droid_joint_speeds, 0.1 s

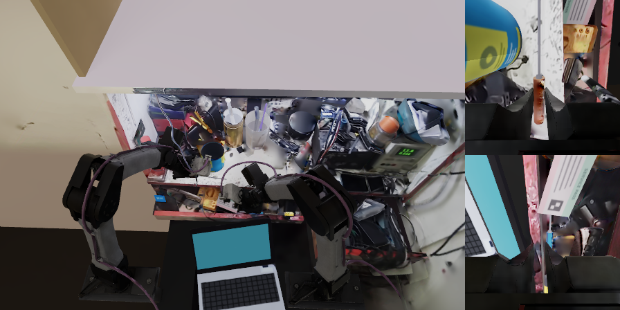R joints 35 115 53 -10 -21 -49, 268 -78 91, 3 47 -88, 100 -4 1, 15. L joints -18 112 68 -27 27 76, 375 136 165, 14 -53 -84, -97 10 -22, 16. Camera -97 -42 1051, 54 3 -84, 3 -100 -1

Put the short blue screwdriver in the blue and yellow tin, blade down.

[0.02, 0.01, 0.04, -0.05, -0.01, 0.02, 0.84, 0.01, -0.03, 0.05, -0.09, 0.02, 0.04, 1.00]
